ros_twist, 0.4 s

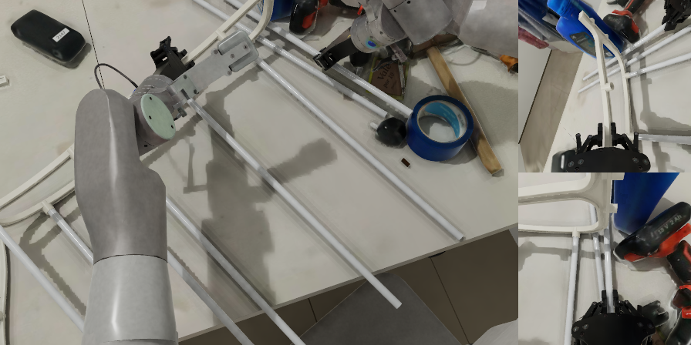R 534 -241 43, 49 8 -87, 13 -99 -1, 11. L 641 -27 108, 54 -61 -58, -76 -6 -65, 14. Camera 191 195 800, 30 -25 -92, -64 -76 0

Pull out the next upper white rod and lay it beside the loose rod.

right_twist: {linear: {x: 0.062, y: 0.004, z: -0.027}, angular: {x: 0.02, y: -0.09, z: 0.06}}
right_gripper: {position: 0.000}
left_twist: {linear: {x: 0.000, y: 0.000, z: 0.000}, angular: {x: 0.00, y: 0.00, z: 0.00}}
left_gripper: {position: 0.000}
